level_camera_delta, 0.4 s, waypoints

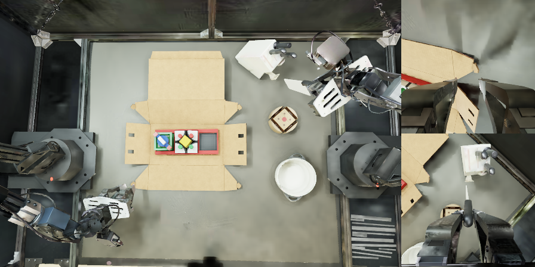R 260 638 185, -27 90 35, 74 -3 67, 13. L -247 807 -84, 32 87 36, -94 35 -1, 27. Camera 860, -3 99 10, 100 3 0

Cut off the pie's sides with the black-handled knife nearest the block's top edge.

R509533470494506492487 L500500500500500500501
